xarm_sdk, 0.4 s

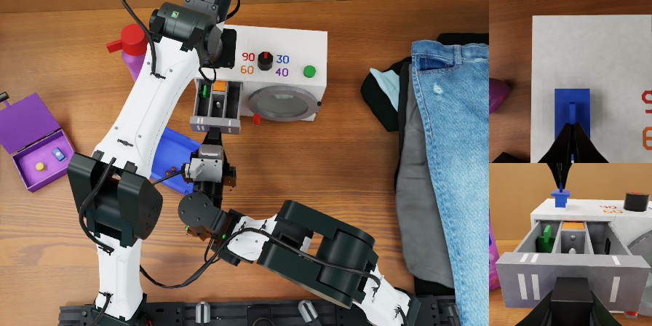R 342 82 139, 99 -11 -1, -11 -99 1, 20. L 493 84 205, 47 -3 -88, -10 -100 -1, 3. Camera 28 28 894, 33 -1 -95, -2 -100 0
right.set_servo_cartesian([341.8, 82.1, 139.5, 146.8, -89.4, 27.1])
right.set_gripper_position(185)
left.set_servo_cartesian([492.5, 83.7, 205.1, -179.2, -27.8, -6.0])
left.set_gripper_position(27)

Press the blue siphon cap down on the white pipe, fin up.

right.set_servo_cartesian([341.8, 82.1, 139.6, 147.7, -89.4, 26.2])
right.set_gripper_position(0)
left.set_servo_cartesian([495.9, 82.6, 206.9, -179.6, -28.2, -5.8])
left.set_gripper_position(0)
